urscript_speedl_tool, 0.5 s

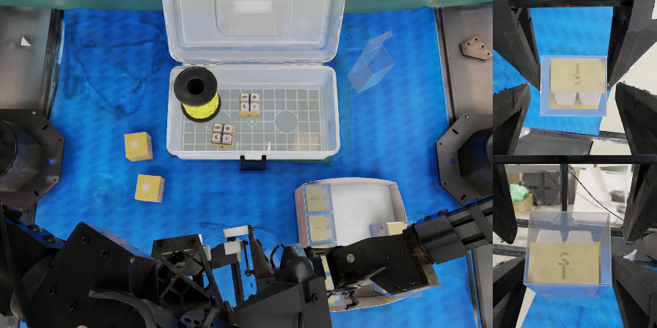R -76 454 -77, -99 -2 -15, -15 -3 99, 51. L -66 409 -76, -13 99 0, 14 2 -99, 55. Camera 678, 0 98 20, 100 0 0

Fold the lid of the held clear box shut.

speedl(in_tool([0.005, -0.006, -0.109, 0.08, -0.11, -0.20]), a=5) # right
rq_move(93) # right
speedl(in_tool([-0.104, -0.074, -0.009, -0.07, 0.10, 0.07]), a=5) # left
rq_move(28) # left
